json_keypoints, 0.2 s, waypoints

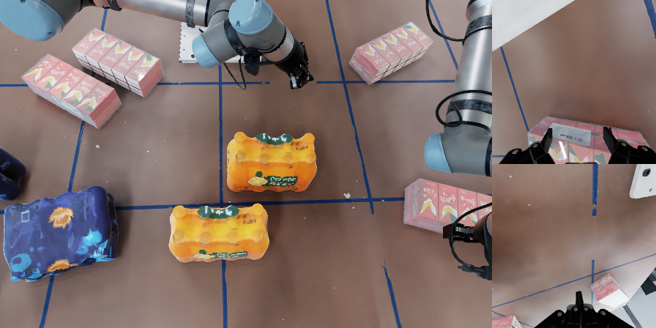R 290 234 123, -12 60 -79, -96 14 25, 0. L 742 569 79, -3 31 -95, -29 -91 -29, 88. Camera 852 -4 791, -42 7 -90, 6 100 5
{"right": {"points": [304.7, 162.4, 217.9, 299.8, 233.0, 120.5, 280.6, 235.8, 125.5]}, "left": {"points": [745.1, 531.6, 193.2, 726.3, 519.6, 63.6, 757.1, 617.9, 94.8]}}

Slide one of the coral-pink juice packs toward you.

{"right": {"points": [304.9, 162.6, 218.2, 299.7, 233.0, 120.7, 280.6, 235.8, 125.7]}, "left": {"points": [723.1, 537.0, 145.2, 704.3, 525.1, 15.6, 733.6, 623.7, 46.9]}}
